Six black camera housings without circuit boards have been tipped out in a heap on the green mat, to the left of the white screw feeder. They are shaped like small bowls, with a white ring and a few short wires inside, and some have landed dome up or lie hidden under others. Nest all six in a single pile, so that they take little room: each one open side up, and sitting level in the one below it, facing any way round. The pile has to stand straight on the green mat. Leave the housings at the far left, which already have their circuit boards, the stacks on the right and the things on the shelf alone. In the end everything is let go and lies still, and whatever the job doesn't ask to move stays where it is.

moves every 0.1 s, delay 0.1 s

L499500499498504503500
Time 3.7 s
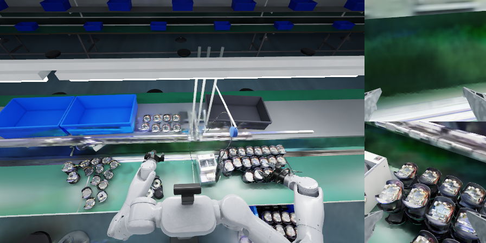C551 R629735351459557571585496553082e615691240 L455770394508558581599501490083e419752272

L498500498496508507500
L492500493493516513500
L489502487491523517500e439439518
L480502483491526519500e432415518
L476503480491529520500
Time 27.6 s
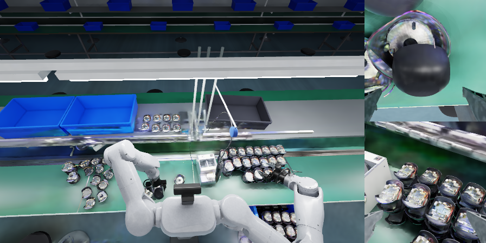C551 R629735351459557571585496553082e615691240 L460795326508593464600495508082e430662335

L501511495
L501506497
L501503500500500500494e487508497
L501502500500500500494e484508495
L503500500500499499488
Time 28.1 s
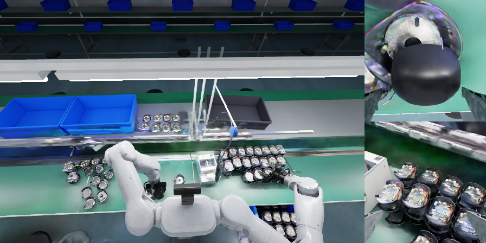C551 R629735351459557571585496553082e615691240 L459799324506593463600496507079e428666337

L501500500500499500488
L501500500500500500488
L501500500500500500488
L501500500500500500488
L500500500500500500488
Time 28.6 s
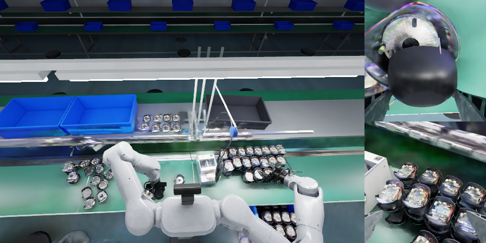C551 R629735351459557571585496553082e615691240 L460799324507593463600496508059e426667336

L500500500500500500488
L500500500500500500494
L500496500500500500494
L500493500500500500494
L500483500500500500504
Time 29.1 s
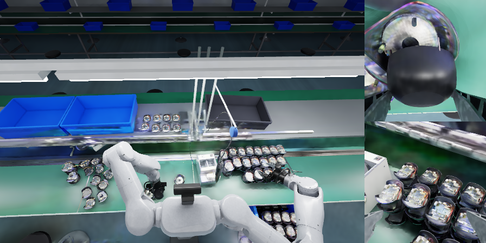C551 R629735351459557571585496553082e615691240 L460799324507593463600496508058e426667335

L499476500e485485483
L498476504503500498500e478486478
L499478508505500496500
L498487505503501498500
L499496502
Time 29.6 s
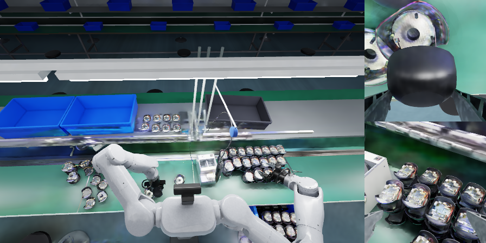C551 R629735351459557571585496553082e615691240 L459789325508593466600494507058e420660328

L500500500
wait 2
L501497503505501497500
L502495505509503494500
L506493517517506490500
L509493529524509487500
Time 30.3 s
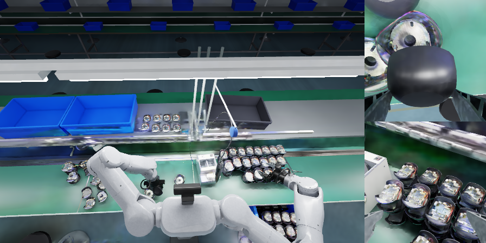C551 R629735351459557571585496553082e615691240 L459787328513596476599487501058e415659323

L512494536527510486500e462513462
L512496539528509486500e465521466
L514499541529509487500
L513502541529509489500
L513506540528509490500
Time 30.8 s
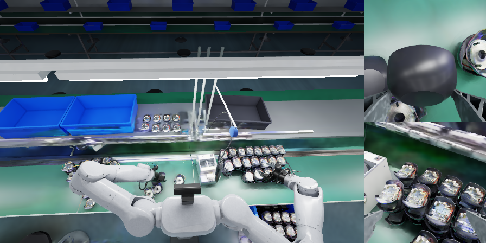C551 R629735351459557571585496553082e615691240 L464785347532593517592473473058e401665309

L510509541529508491500
L510514539530507493500e494540512
L510518536529506494500e500545520
L508524529527505495500
L506528524525504497500
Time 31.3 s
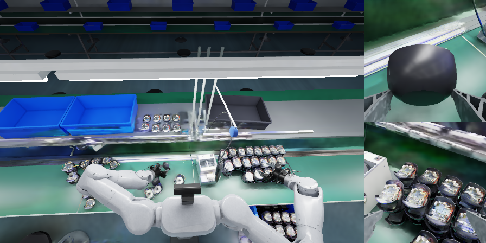C551 R629735351459557571585496553082e615691240 L471789371552561561582486444057e398684314

L505528512517503499500
L504525504510502499500
L503516501506501499500
L501510500503501500500e499516496
L501504500501501500526e495509492
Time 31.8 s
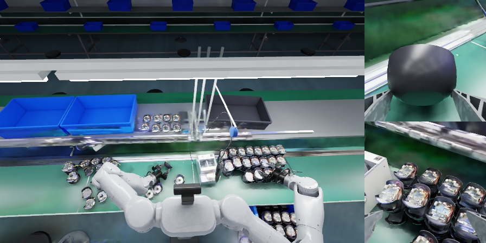C551 R629735351459557571585496553082e615691240 L473799377556543571579499439057e404700323

L498501502501499500526
L499500501501500500517
hold
hold
hold
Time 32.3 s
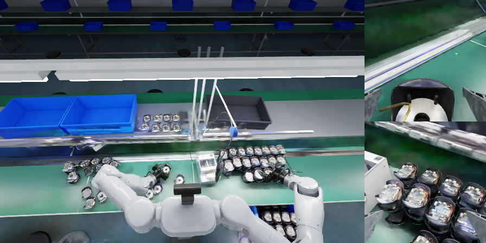C551 R629735351459557571585496553082e615691240 L473800377556542572579500438082e403702322

hold
L500495500
L499491499
L497482496493500506500
L494476493486501512500
L494473494481502516500e486455477
L491481494477502520500e496459486
